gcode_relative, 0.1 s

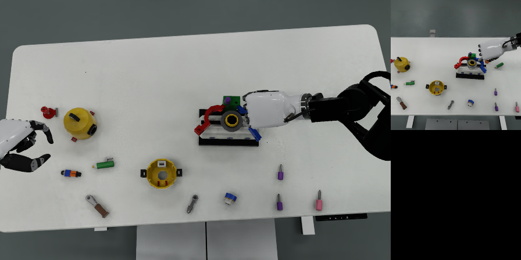R 441 -132 144, -2 -2 -100, -3 100 -2, 31, tips -42 124 188, -44 175 205, -49 122 151, -69 128 142, -89 134 133. L 349 346 220, -1 -65 -76, 99 -12 9, 23, tips 37 99 198, 41 158 210, 44 111 155, 65 115 148, 87 119 142. Camera 158 27 959, 30 0 -95, 0 -100 0

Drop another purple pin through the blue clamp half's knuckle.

T1 G91 G1 X-2.3 Y-0.8 Z5.5 A0.0 B0.0 C0.0 S37.6
T2 G91 G1 X0.0 Y0.0 Z0.0 A0.0 B0.0 C0.0 S25.0
